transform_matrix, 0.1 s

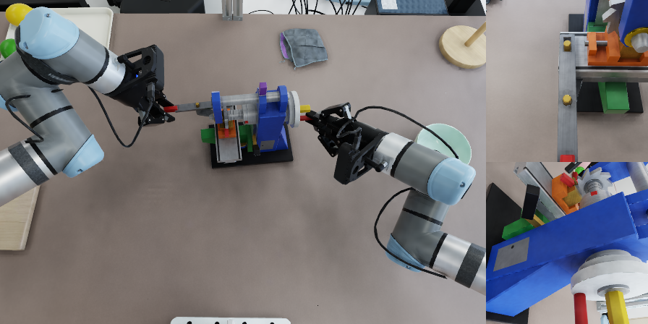R 551 -184 138, 65 64 -41, 50 5 87, 13. L 574 149 120, 5 -43 -90, -99 -10 -1, 32. Camera 211 -16 774, 34 -2 -94, 0 -100 1
right matrix: -0.576 0.499 0.647 0.551 0.763 0.046 0.644 -0.184 0.292 0.865 -0.407 0.138; gripper: 0.013
left matrix: 0.086 -0.995 0.054 0.574 -0.898 -0.101 -0.429 0.149 0.432 -0.011 -0.902 0.120; gripper: 0.032

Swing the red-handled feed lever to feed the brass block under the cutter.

right matrix: -0.576 0.497 0.649 0.550 0.764 0.044 0.644 -0.184 0.291 0.866 -0.405 0.139; gripper: 0.000
left matrix: 0.089 -0.995 0.054 0.574 -0.897 -0.103 -0.429 0.149 0.432 -0.011 -0.902 0.120
